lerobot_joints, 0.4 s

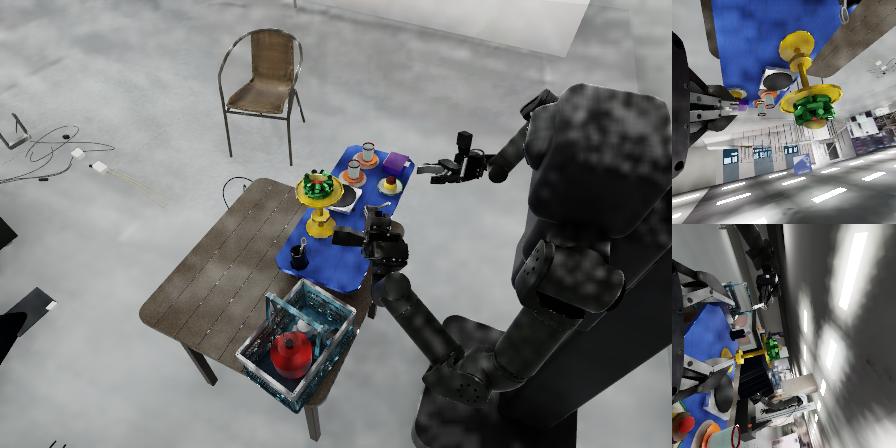R joints -11 -74 76 -94 -86 -63 42, 353 -290 287, 65 74 19, 76 -61 -23, 69. L joints -8 21 -16 -112 119 41 39, 453 -12 345, 49 -82 -31, -2 -36 93, 5. Camera 228 750 1192, 26 -60 -75, -92 -39 0
{"right_j1.pos": -10.7, "right_j2.pos": -73.7, "right_j3.pos": 76.1, "right_j4.pos": -94.1, "right_j5.pos": -86.5, "right_j6.pos": -63.0, "right_j7.pos": 41.6, "right_grip.pos": 65, "left_j1.pos": -8.4, "left_j2.pos": 20.7, "left_j3.pos": -16.3, "left_j4.pos": -111.8, "left_j5.pos": 118.6, "left_j6.pos": 40.6, "left_j7.pos": 38.8, "left_grip.pos": 5}

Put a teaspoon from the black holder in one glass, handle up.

{"right_j1.pos": -9.6, "right_j2.pos": -62.0, "right_j3.pos": 73.6, "right_j4.pos": -87.5, "right_j5.pos": -93.4, "right_j6.pos": -70.6, "right_j7.pos": 61.4, "right_grip.pos": 65, "left_j1.pos": -2.7, "left_j2.pos": 19.3, "left_j3.pos": -18.6, "left_j4.pos": -114.0, "left_j5.pos": 120.9, "left_j6.pos": 37.8, "left_j7.pos": 31.1, "left_grip.pos": 0}
